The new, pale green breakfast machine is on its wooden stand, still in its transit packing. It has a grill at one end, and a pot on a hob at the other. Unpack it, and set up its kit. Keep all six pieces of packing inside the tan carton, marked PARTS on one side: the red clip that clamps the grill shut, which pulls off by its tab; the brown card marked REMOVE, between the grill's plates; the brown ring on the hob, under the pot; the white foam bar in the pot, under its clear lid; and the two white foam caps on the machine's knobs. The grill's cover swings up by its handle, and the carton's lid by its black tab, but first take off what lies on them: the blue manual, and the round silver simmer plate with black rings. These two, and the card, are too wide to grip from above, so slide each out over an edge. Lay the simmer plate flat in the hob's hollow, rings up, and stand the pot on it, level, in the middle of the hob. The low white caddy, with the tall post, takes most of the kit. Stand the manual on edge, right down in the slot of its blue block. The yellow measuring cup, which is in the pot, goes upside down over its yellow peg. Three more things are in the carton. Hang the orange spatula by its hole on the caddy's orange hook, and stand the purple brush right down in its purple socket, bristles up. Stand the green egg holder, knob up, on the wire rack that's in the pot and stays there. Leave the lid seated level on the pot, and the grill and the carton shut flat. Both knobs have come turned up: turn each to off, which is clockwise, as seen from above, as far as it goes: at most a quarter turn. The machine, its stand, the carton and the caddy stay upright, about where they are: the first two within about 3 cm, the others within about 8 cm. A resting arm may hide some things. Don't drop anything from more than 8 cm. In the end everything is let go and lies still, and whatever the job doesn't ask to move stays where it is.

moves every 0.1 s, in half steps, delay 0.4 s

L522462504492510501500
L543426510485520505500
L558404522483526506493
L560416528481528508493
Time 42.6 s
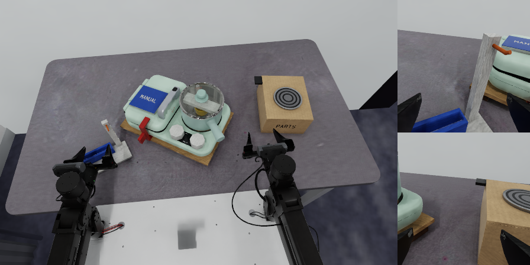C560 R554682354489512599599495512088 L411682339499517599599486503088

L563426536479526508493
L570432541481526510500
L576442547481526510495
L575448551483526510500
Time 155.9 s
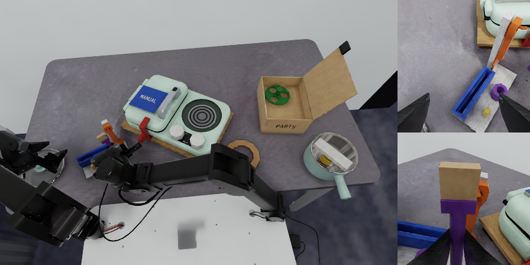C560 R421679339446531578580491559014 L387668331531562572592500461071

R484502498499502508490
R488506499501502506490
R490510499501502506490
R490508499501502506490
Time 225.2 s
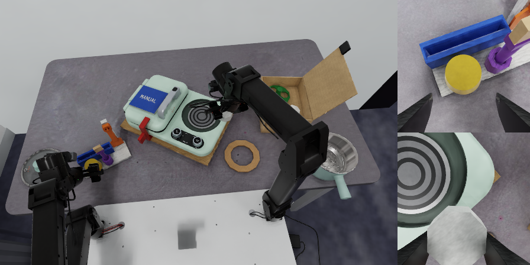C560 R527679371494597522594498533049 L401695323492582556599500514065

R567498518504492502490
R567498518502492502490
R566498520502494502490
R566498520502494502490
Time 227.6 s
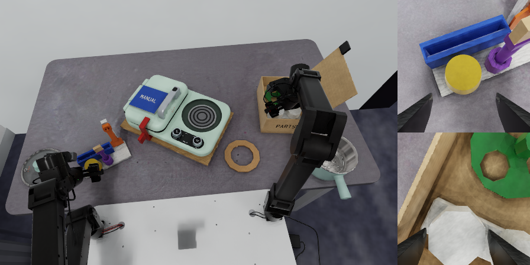C560 R577696385493597522592498538062 L401695323492582556599500514065

R493460493
R493484493
R494496495
R494496499
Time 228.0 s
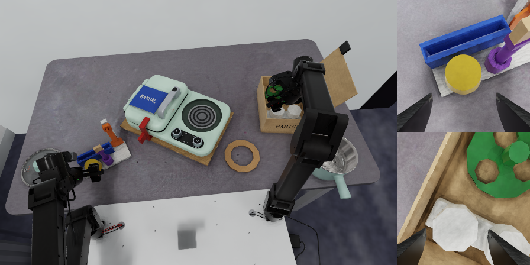C560 R577686386493597523592497538062 L401695323492582556599500514065

R496496502
R496496502
R496496502
R494496501
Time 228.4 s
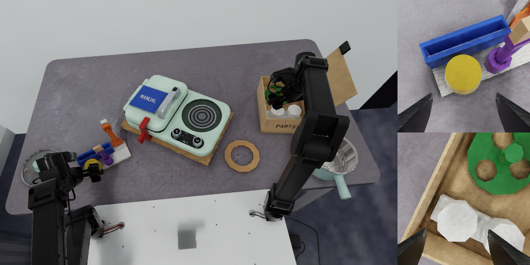C560 R577684385493597522592498538062 L401695323492582556599500514065

R494496501
R494496501
R494496501
R494496499
R496496500
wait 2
R504496518504512500500
R509494537506526501500
R511496549508534501494
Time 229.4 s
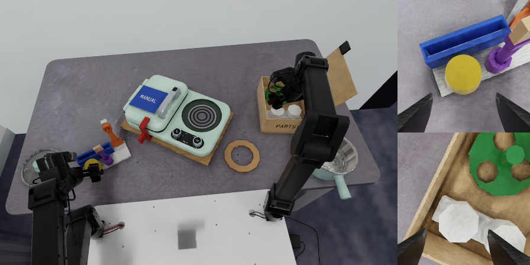C560 R576684385492597522592499538062 L401695323492582556599500514065

R513500549506538501494
R516498548506538501493
R516498548508538501500
R514498546508536501494
R512498541506532501500
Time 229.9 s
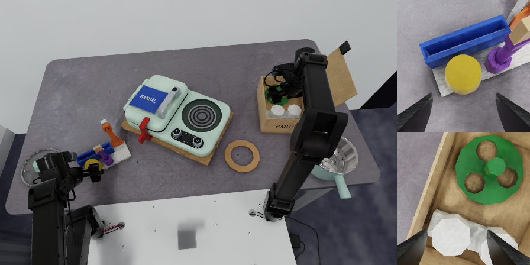C560 R578683392495596527597498522057 L401695323492582556599500514065

R511500533504526500500
R508502519502518498500
R509502515502514498500
R508500517502514498500
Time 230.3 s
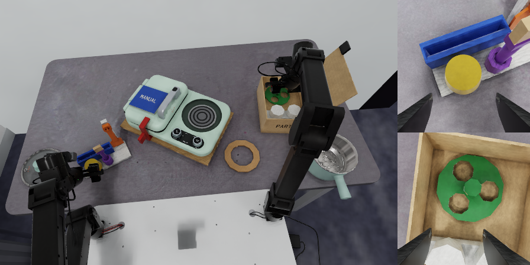C560 R580682401501595532600499501050 L401695323492582556599500514065

R508500519502514498500
R508502519502514498500
R508502519502514498500
R508502517502514498500
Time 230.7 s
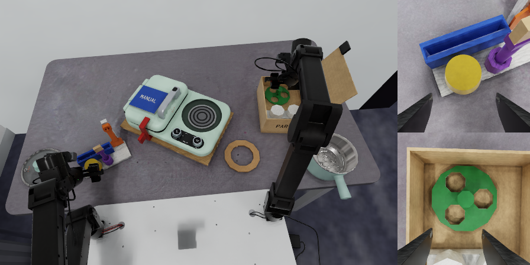C560 R581682404503594533600500491050 L401695323492582556599500514065

R507502511502510498500
R505502507
R504502504
R504502504
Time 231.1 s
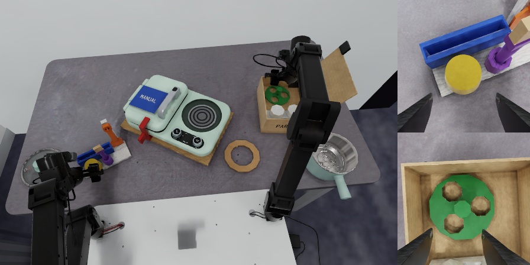C560 R581682407505594534599500484050 L401695323492582556599500514065

R504502504
R504502504
R504502504
R506502505
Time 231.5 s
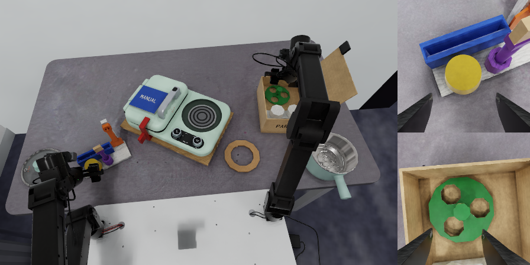C560 R581682407506594534599500483050 L401695323492582556599500514065

R504502502
hold
hold
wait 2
R503530508
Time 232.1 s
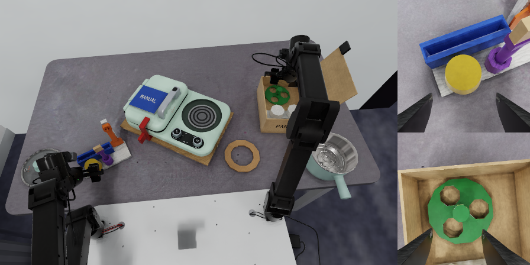C560 R582682408507594534598499483050 L401695323492582556599500514065

R506558517
R506566519
R506554519
R506540519
R505524513502500500460
R504510504500500500460
R502500502500500500475
